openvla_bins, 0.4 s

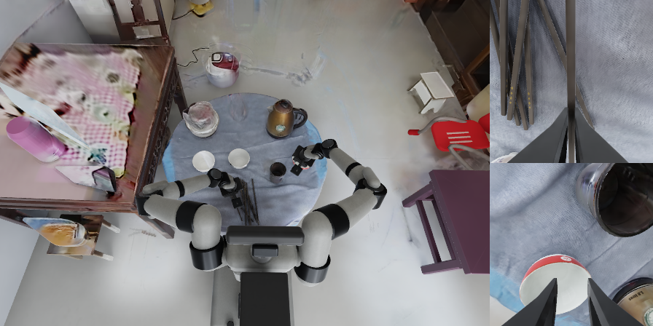R 265 -3 1291, -17 35 92, -83 -56 6, 26. L -65 150 1289, 2 46 89, -94 32 -15, 6. Camera 1279, 0 -48 -88

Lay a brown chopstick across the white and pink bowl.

111 131 123 126 127 118 76 119 114 128 130 125 116 0
